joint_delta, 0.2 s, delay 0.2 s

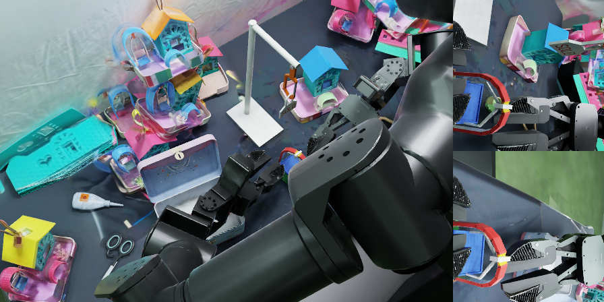R joints 19 -40 28 -111 4 1 46, 190 -25 91, 3 85 -53, 100 -3 0, 15. L joints -40 56 -99 -88 33 -29 -20, 261 53 89, 9 -91 -41, -100 -9 -1, 14. Camera -22 469 1084, 33 -33 -89, -70 -71 0

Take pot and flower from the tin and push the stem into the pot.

R586483456388502597432501 L495524500482504491489501
